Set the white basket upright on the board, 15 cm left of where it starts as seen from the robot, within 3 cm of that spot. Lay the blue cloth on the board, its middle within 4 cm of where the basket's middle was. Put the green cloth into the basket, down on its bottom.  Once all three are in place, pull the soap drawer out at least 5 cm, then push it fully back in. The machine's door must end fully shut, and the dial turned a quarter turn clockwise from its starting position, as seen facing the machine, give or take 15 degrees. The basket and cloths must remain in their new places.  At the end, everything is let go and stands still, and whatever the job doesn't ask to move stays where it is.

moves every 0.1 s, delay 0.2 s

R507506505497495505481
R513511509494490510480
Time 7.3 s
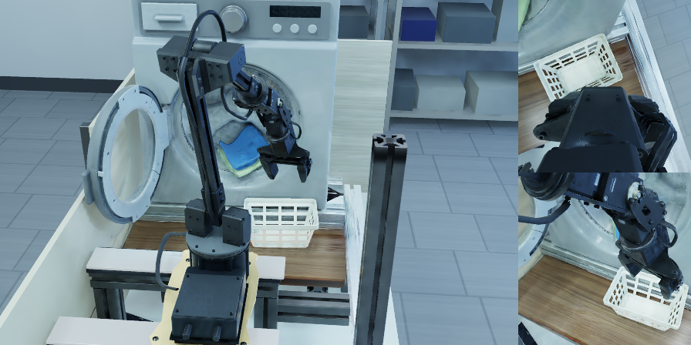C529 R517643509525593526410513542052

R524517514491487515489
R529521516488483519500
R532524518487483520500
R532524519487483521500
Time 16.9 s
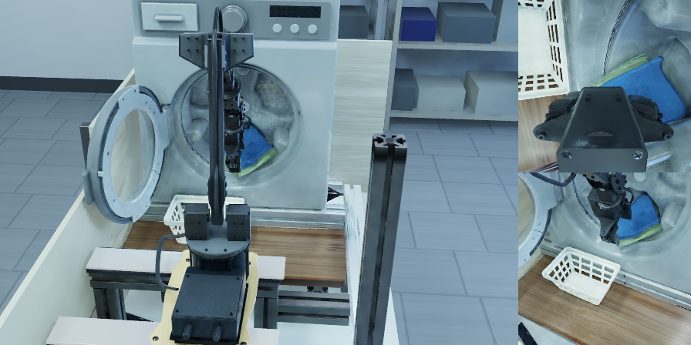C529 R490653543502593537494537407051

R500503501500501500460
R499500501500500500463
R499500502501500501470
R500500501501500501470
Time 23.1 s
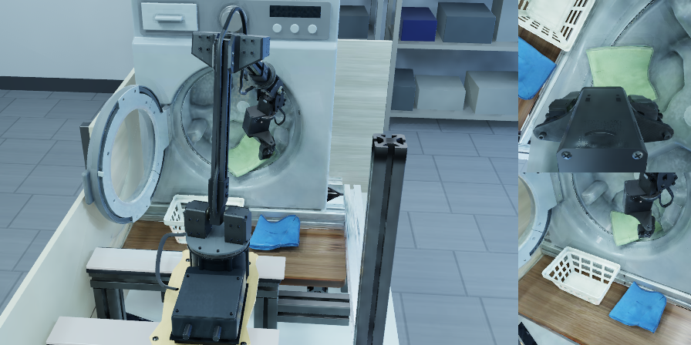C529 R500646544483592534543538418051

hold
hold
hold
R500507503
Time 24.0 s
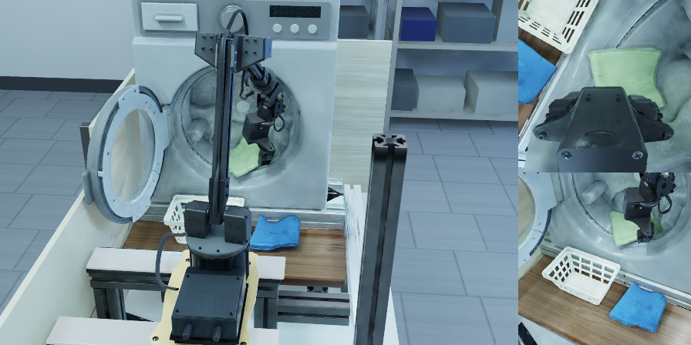C529 R500651545482593531544536418051

R500507506501500500460
R501502504501500500460
R500501505502500500463
R497499510504499498481
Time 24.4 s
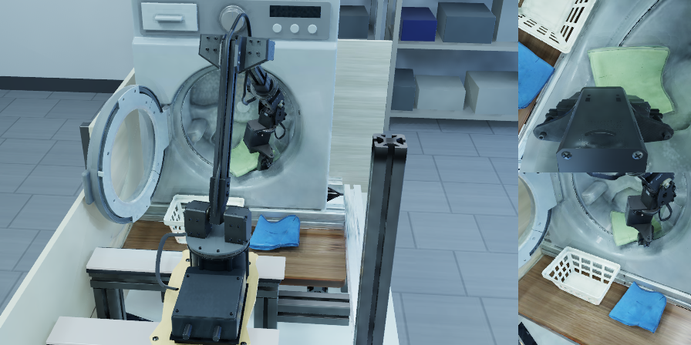C529 R501655545481594529542534416029

R496498512505499498489
R496498513506499498490
R496497513506499498490
R496497513506499498490
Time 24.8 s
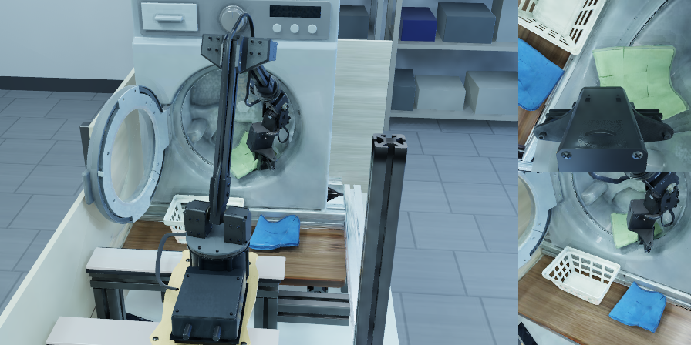C529 R502656543480594526541533415011

R495486508506499498490
R495475503506499498490
R492471492505499498491
R493470479503499499492
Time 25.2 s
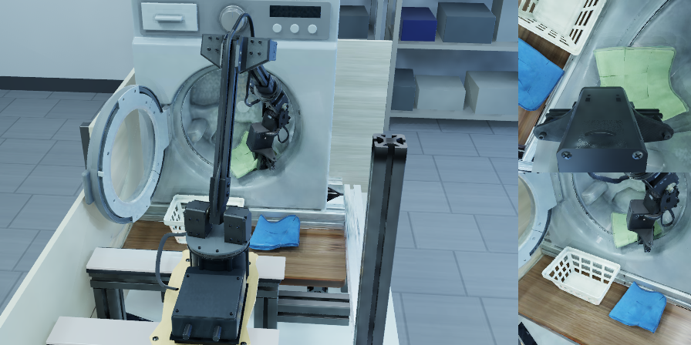C529 R501654544480594528542534416010

R494475466501500499492
R493477459500500499492
R495482466
R498486477
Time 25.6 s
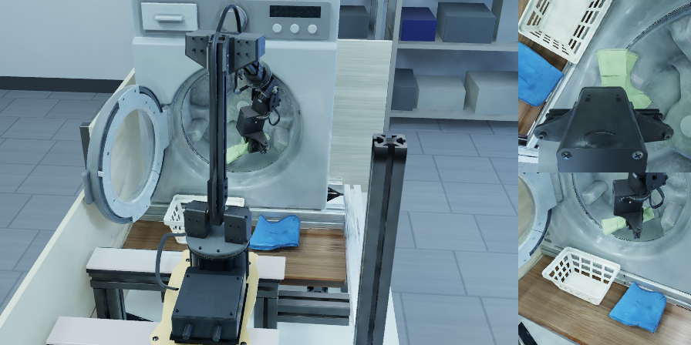C529 R497642536481592533545538419009

R501493488
R502498495
R502501497
R503500498
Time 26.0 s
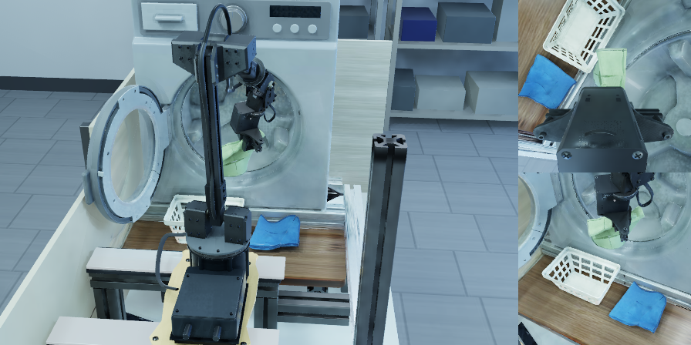C529 R495637528481592534545539420009

R503500499
R502500499
hold
hold
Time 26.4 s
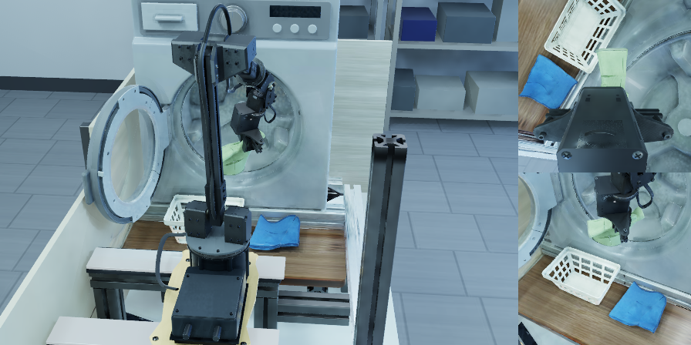C529 R495638528481592533545538419009

hold
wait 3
R489501489496512499492
R477502479492523498492
R464501473491526498492
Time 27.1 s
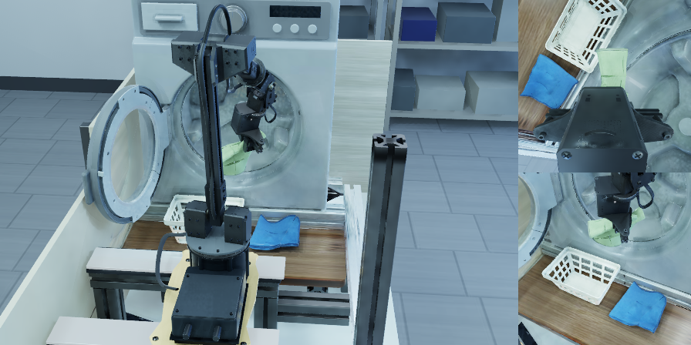C529 R495638527483593532540536416009

R459501470490529497492
R464510476489521498492
R471519483489511499492
R482532492489506499492
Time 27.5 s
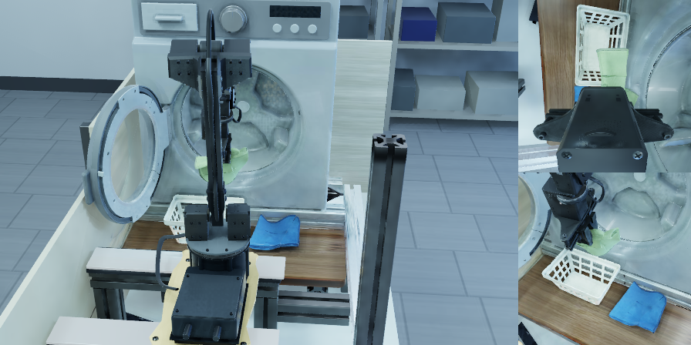C529 R483639516498597522499522403009

R488542498488499500492
R493542501490499501492
R494538502492500501492
R495532501495500501492
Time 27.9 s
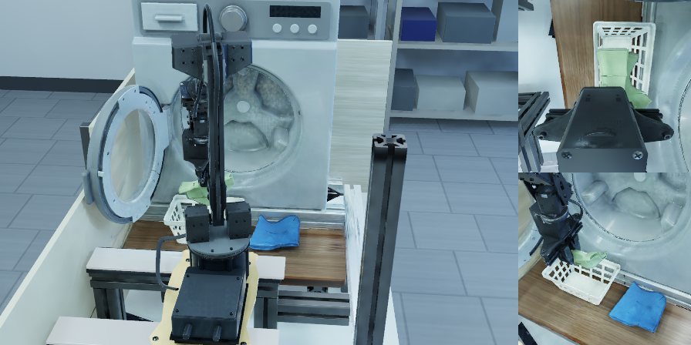C529 R477651513501600507491507401009

R497529500497499501492
R497523497500499501492
R497520494502500500492
R497511495501500500514
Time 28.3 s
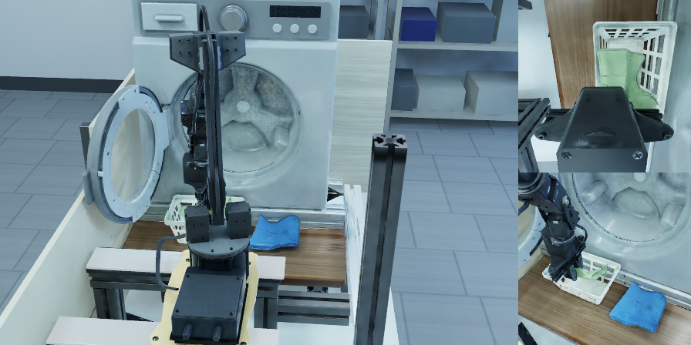C529 R477664514500600502491502400009

R497505497499499500514
R498501499499500500511
R498501499
R498502499
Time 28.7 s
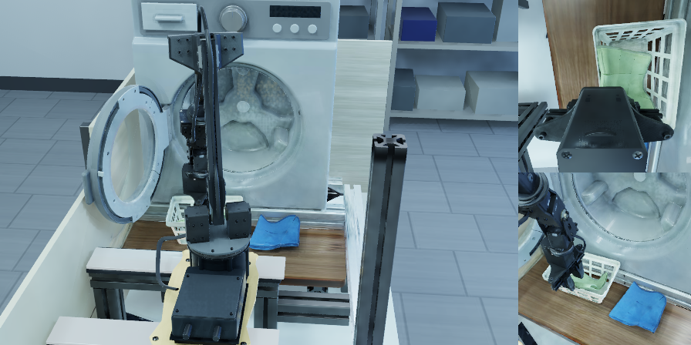C529 R476667512500600504491504400021

R498501500
hold
hold
hold
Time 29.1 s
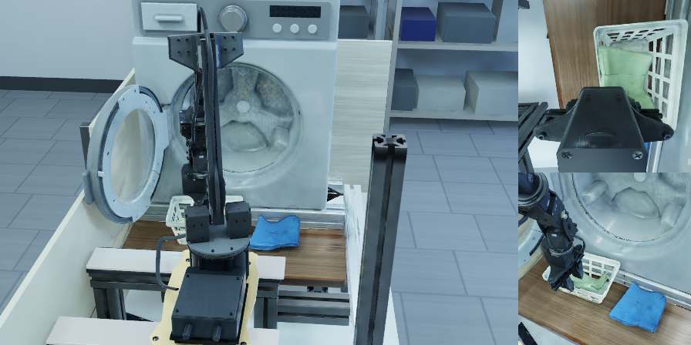C529 R476668512500600503491503400022

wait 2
R501486500
R501471500501499500500
R498457507512498501500
R495450513521496501500
R491445514529493500500
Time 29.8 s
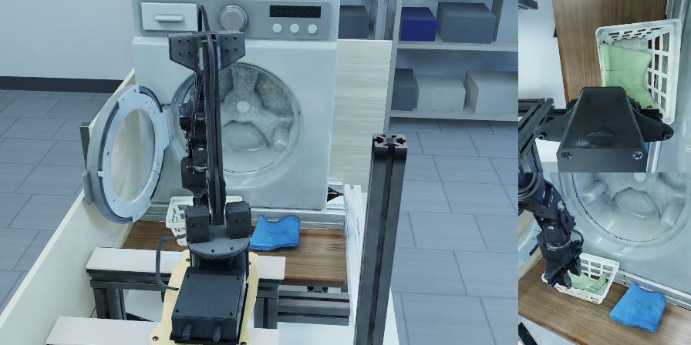C529 R476661512500600504491504400022

R488444513533492500500
R486442514535492501500
R486441514535493501500
R487441513533495500508
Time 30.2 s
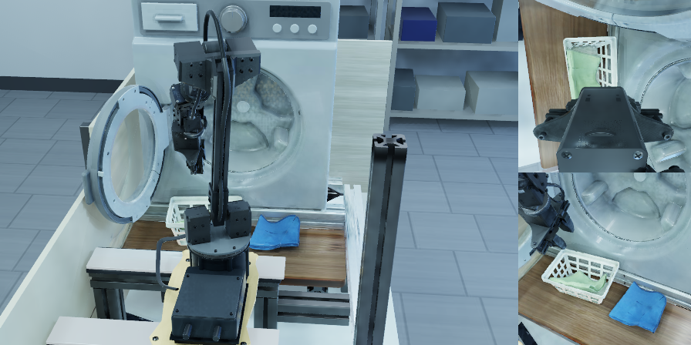C529 R472639518499590543500543410022

R487440513532496501509
R487437513531497502505
R487434514531498502500
R488434513530499502500
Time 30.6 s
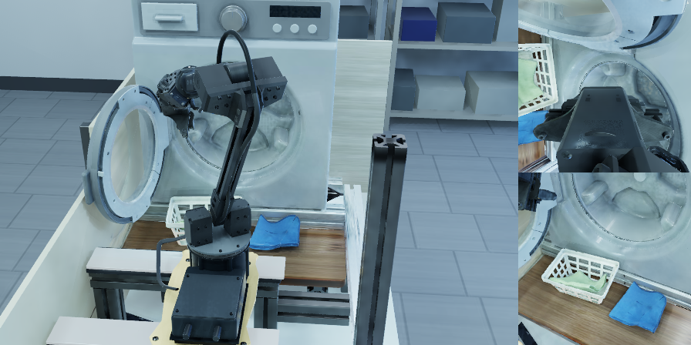C529 R468616524497561579504579439030

R489435513529500502500
R491442514526501502500
R492451515523501502500
R494470518515500501500
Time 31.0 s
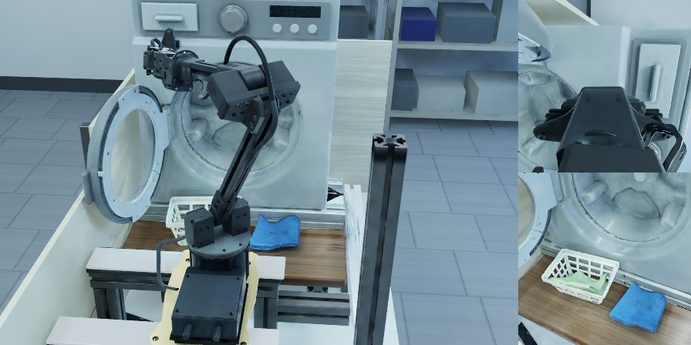C529 R463589530494522597503598478030

R497486521509500500500
R501495521504501500500
R503499519
R503498510
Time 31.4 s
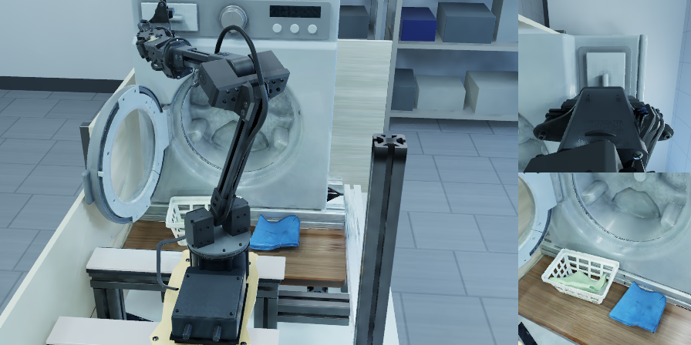C529 R460578537494502600500600499030

R503498504
R502497501
R502498501
R502498501
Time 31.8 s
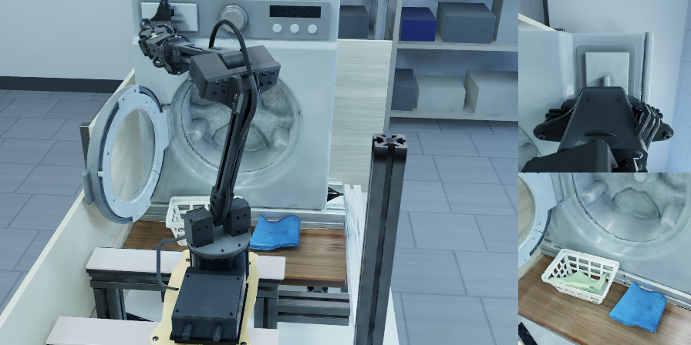C529 R461579541495502600500600498030

R502498501
R501498501
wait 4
R501499500500500500470
R501499500500500500470
R501502500500501499485
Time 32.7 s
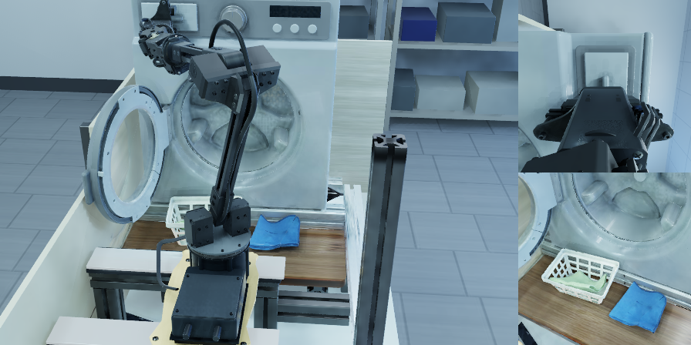C529 R461578541494501600500600499023

R501501500500501500494
R500500500500500500494
R500500500500500500494
R499500488
R498501477
R497500469
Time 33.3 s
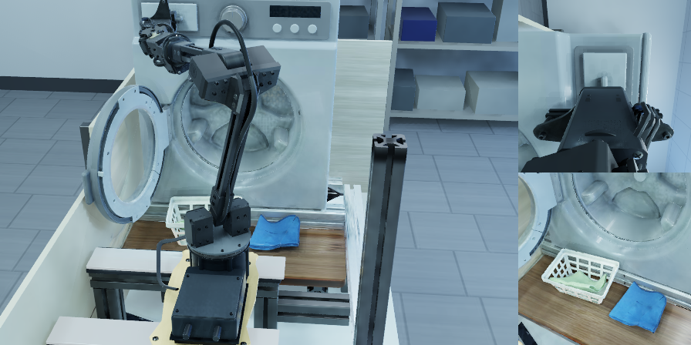C529 R461578541494501600501600499007

R497500466
R497500470
R496500475
R498500486
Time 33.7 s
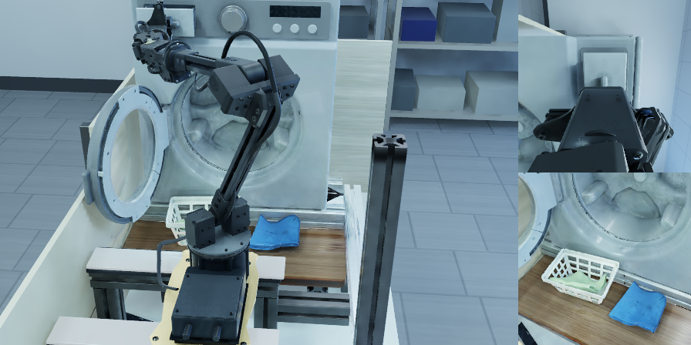C529 R460578531495501600501600499007

R499499493
R499500496
R499500497
R499500497
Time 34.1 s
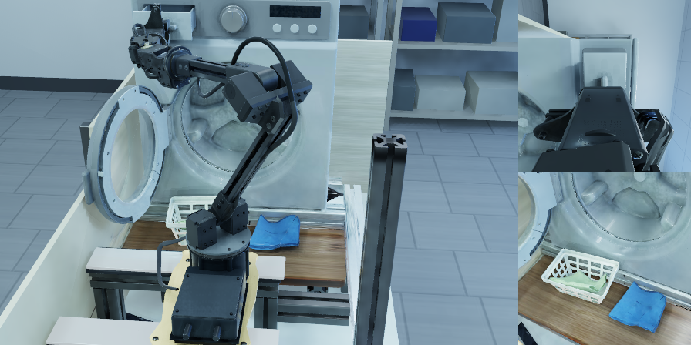C529 R459578527495501600501600499007

R499500497
R499499497
R499500498
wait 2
R501500511
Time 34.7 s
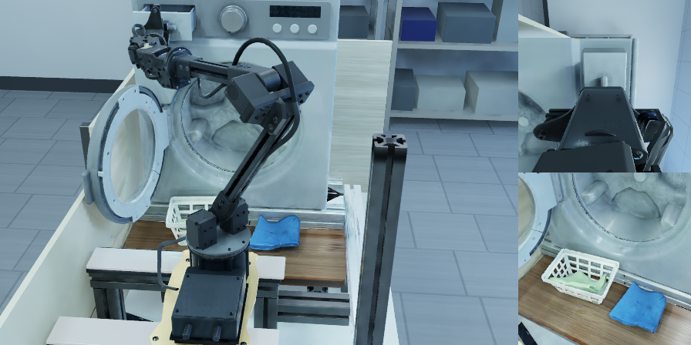C529 R459578526495501600501600499007

R502500523
R504501531
R505501534
R505501528
R504501523
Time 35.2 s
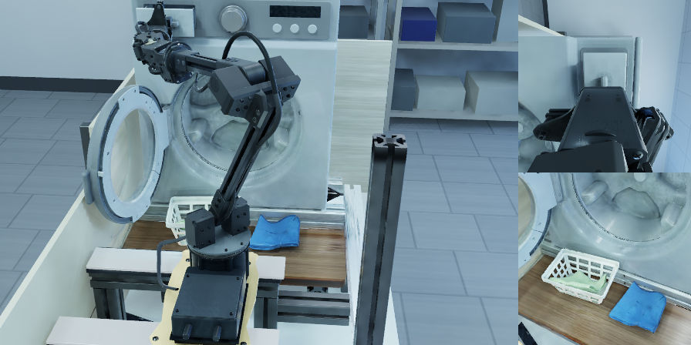C529 R460578533494501600500600499007

R504501518
R503501516
R502501510500501499518
R503501506500501499519
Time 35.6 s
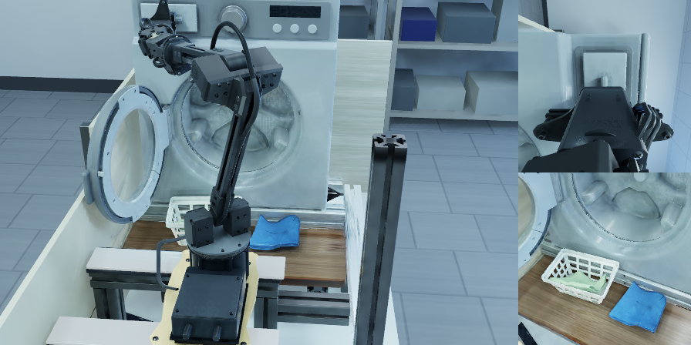C529 R461578540494501600500600499007

R502500505500501500514
R503502506
R503502505
R503502505
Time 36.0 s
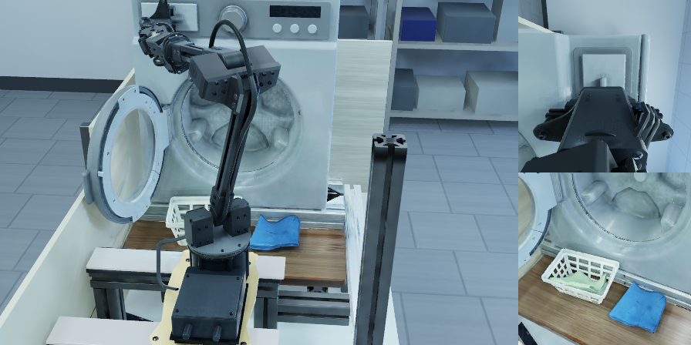C529 R460578541493501600500600499024

R503501505
R502501493
R501502482
R500501485
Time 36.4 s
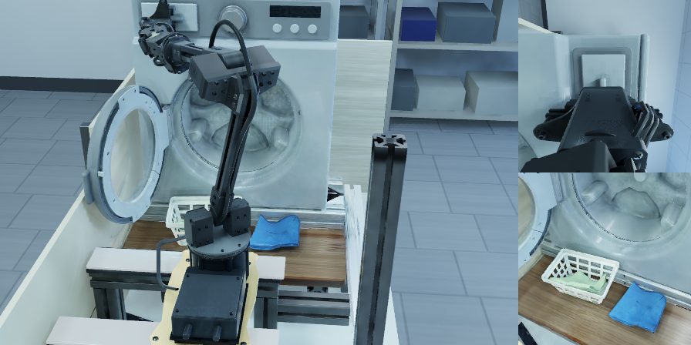C529 R460578541493501600500600499024

R497500492
R498502497
R499503498
R499503498
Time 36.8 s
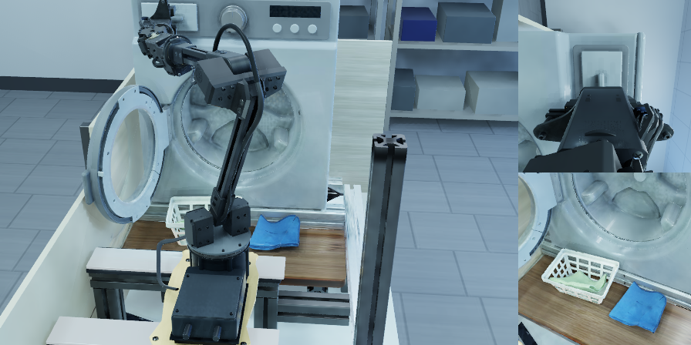C529 R461577538494500600501600500024

R499503498
R499502499
R499501499
hold
hold
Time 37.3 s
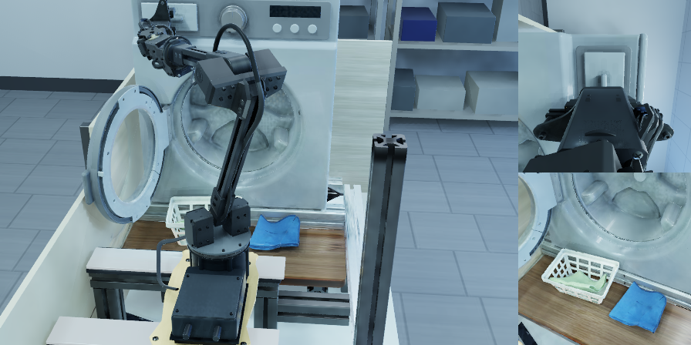C529 R461578538494501600501600499024

R497502488496500501476
R493503476492500502476
R481505473481498508490
R473510476470497512500
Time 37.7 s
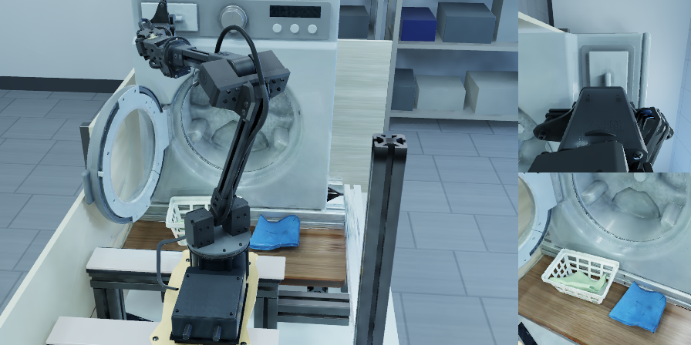C529 R460579535496506600499600494005

R468506477468496513500
R469506478468496513500
R470509479468497512500
R471509480467498512500
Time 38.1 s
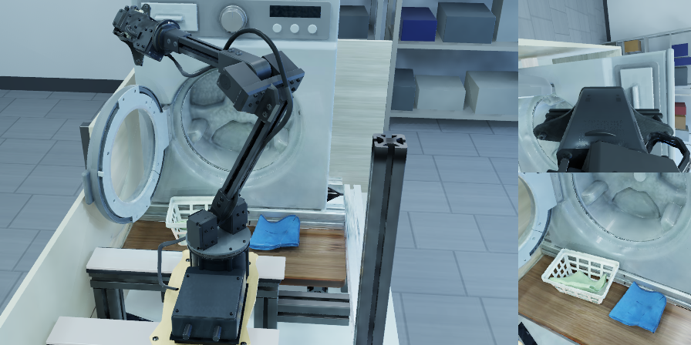C529 R451584524489547588483586452000

R470509480467497512500
R472509481467498512500
R478514486473502509500
R485519492478506506500
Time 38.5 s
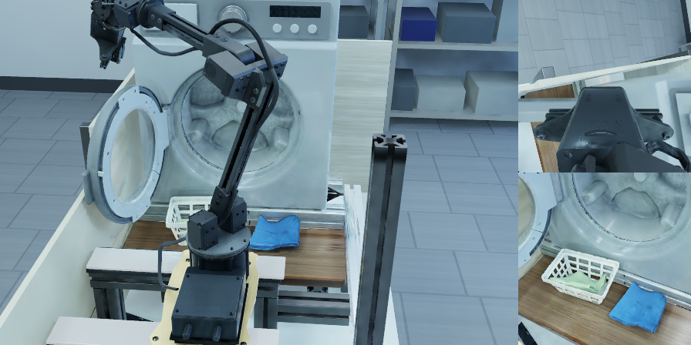C529 R438589513473580553473547416000

R490530495482511502500
R495537500486516499500
R497534500490513498500
R497528500492510498500
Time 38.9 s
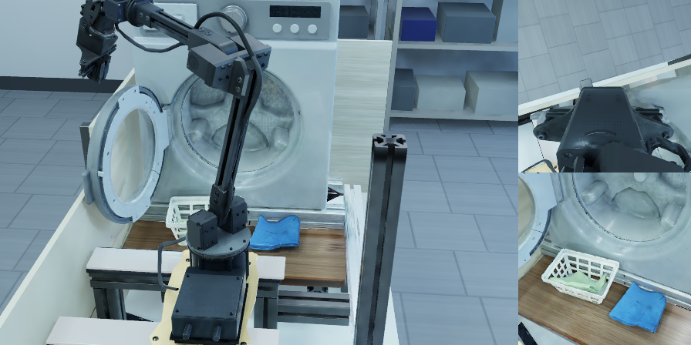C529 R433598509470591530461517410000

R498514501496505500500
R498506501
R499501502
R499501502
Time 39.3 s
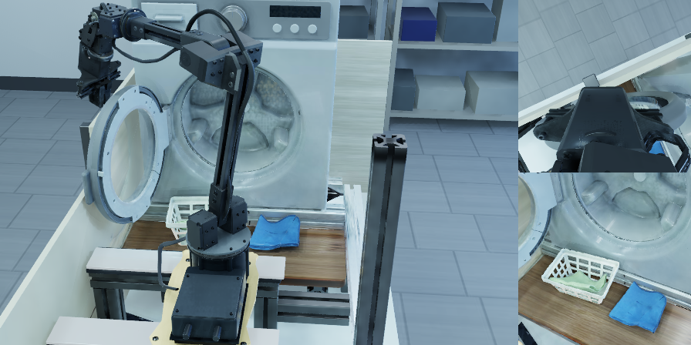C529 R432607508476594524451509414000

R499501501
R499501501
hold
hold
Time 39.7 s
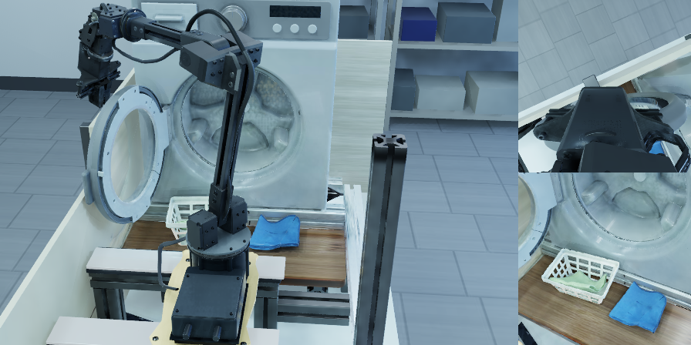C529 R432607508475594524451509414000

R514501493500505501500
R528501485500509502500
R540499481501514505500
R547499482502519506500
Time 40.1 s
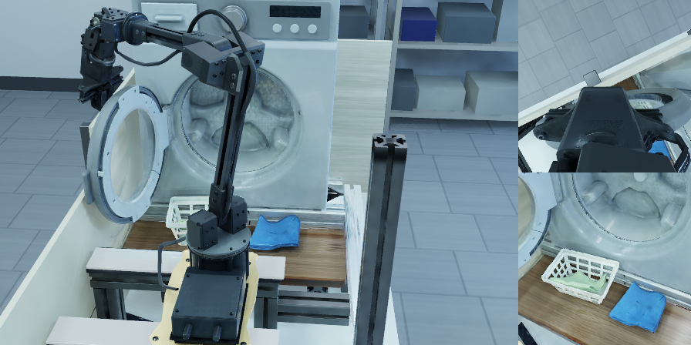C529 R435608506476594524448508415000

R550500486502524506500
R551500490502527506500
R552501497503530505500
R553501503504533505500
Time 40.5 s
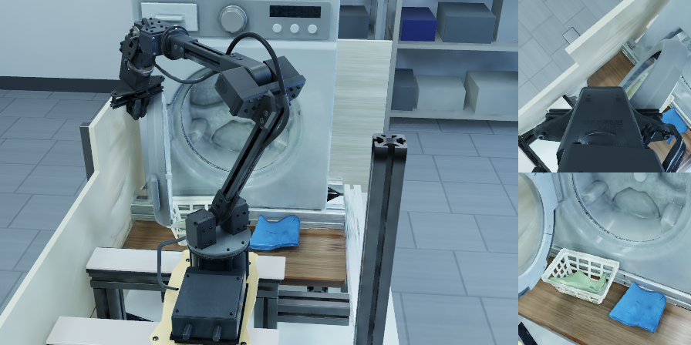C529 R452608499475592532425503433000

R552501510507532504500
R553501514509531502500
R550501520512529502500
R548501524515528502500
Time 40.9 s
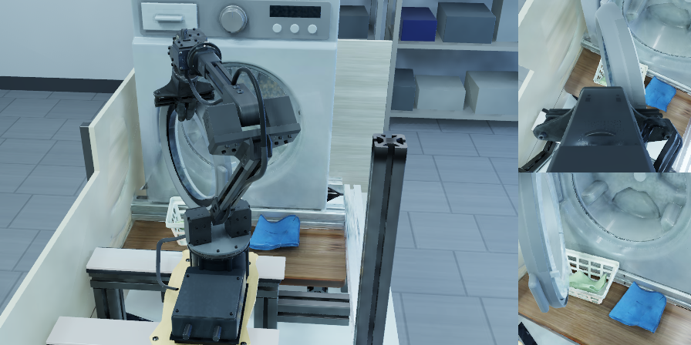C529 R473609502486587546404500471000

R544501528515523500500
R540502531514519498500
R532503529511514498500
R524503524508509498500
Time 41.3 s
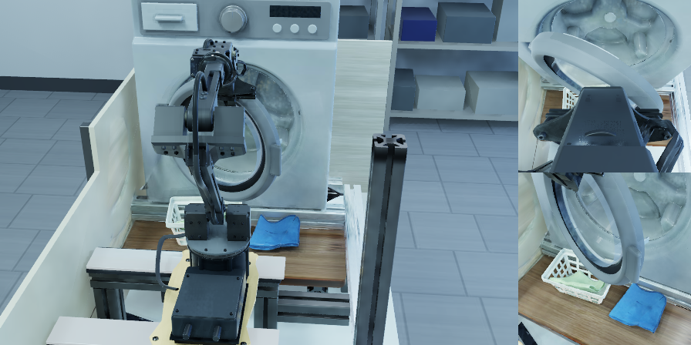C529 R491608513504574567400500507000

R518502520506506498500
R514502518505504499500
R511500518505502499500
R510500518506502498500
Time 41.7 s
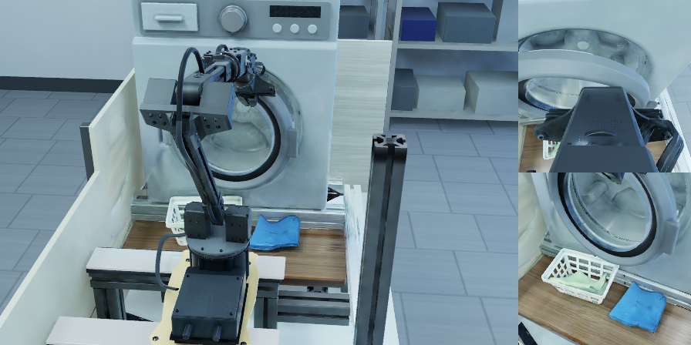C529 R499610523514565574402500519000

R509498518506502498500
R508498518505502498500
R506497511503501499500
R505494507504500498500
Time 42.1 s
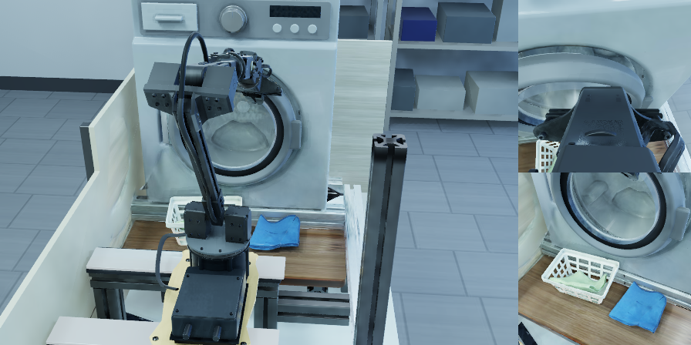C529 R502612529516561578402499521000

R502484498508501497540
R499478491511501497540
R498477488511500496540
R499479489509500496521
